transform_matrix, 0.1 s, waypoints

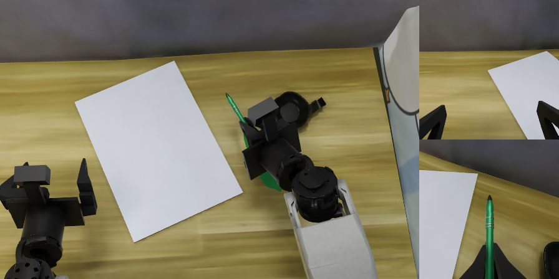R 539 -58 72, 77 43 -47, 48 -88 -1, 7. L 448 256 134, 94 1 -35, 1 -100 -1, 89. Camera 158 20 952, 38 -1 -93, -3 -100 0
right matrix: 0.418 0.484 0.769 0.539 0.223 -0.875 0.430 -0.058 0.881 -0.009 -0.474 0.072; gripper: 0.007
left matrix: 0.352 0.011 0.936 0.448 -0.008 -1.000 0.014 0.256 0.936 -0.012 -0.352 0.134; gripper: 0.089

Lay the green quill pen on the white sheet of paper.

right matrix: 0.414 0.526 0.743 0.537 0.254 -0.850 0.461 -0.028 0.874 -0.002 -0.485 0.068; gripper: 0.000
